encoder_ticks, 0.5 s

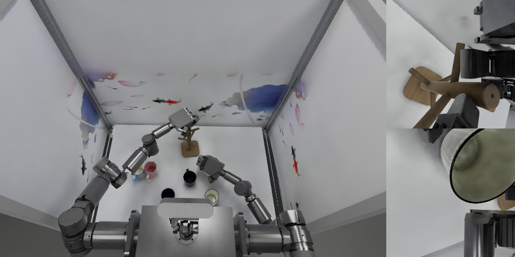R joints -98 97 -124 100 40 -28 91, 461 -132 78, 34 -22 -92, -84 -51 -19, 101, tips -59 -39 150, -91 -153 147, -67 -173 144, -6 -90 65. L joints -149 -95 -41 29 -146 -26 -60, 635 10 286, 0 -13 -99, 89 -45 5, 0, tips -57 96 113, -59 120 117, -22 94 84, -11 105 32. Camera -106 -17 1418, 54 0 -84, 2 -100 1
935,3149,640,3181,2503,1725,3086,101,-59,-39,150,-91,-153,147,-67,-173,144,-6,-90,65,357,963,1584,2377,386,1750,1364,0,-57,96,113,-59,120,117,-22,94,84,-11,105,32

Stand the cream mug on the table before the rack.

912,3174,643,3259,2419,1659,3147,104,-59,-39,150,-91,-153,147,-67,-173,144,-6,-90,65,356,961,1585,2376,385,1749,1362,0,-57,96,113,-58,120,117,-22,93,83,-11,105,32
